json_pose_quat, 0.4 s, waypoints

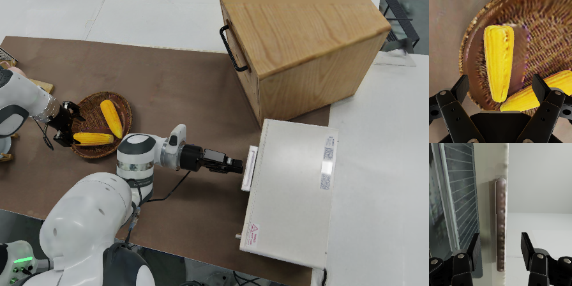R 447 -474 180, -2 -100 -5, 0 -5 100, 52. L 504 127 98, 0 0 -100, 99 17 0, 87. Camera 250 -583 925, 32 24 -92, 21 -96 -18
{"right": {"position": [0.447, -0.474, 0.180], "rotation": [0.691, 0.723, -0.007, -0.008], "gripper": 0.052}, "left": {"position": [0.504, 0.127, 0.098], "rotation": [0.000, -0.646, -0.764, 0.002], "gripper": 0.087}}

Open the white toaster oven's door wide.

{"right": {"position": [0.449, -0.500, 0.175], "rotation": [0.682, 0.731, -0.006, -0.006], "gripper": 0.048}, "left": {"rotation": [0.000, -0.647, -0.763, 0.002]}}
